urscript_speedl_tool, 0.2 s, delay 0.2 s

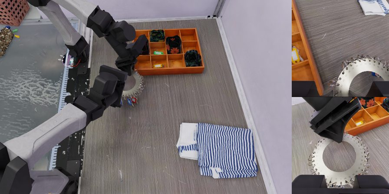R -115 723 368, 25 67 70, 93 2 -36, 13. L -72 737 503, 51 80 -32, -35 -15 -93, 27. Camera 832, 0 89 45, 100 0 0

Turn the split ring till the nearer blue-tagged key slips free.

speedl(in_tool([0.013, -0.001, 0.013, -0.01, -0.63, 0.00]), a=5) # right
rq_move(210) # right
speedl(in_tool([0.000, 0.000, 0.000, 0.00, 0.00, 0.00]), a=5) # left
rq_move(255) # left
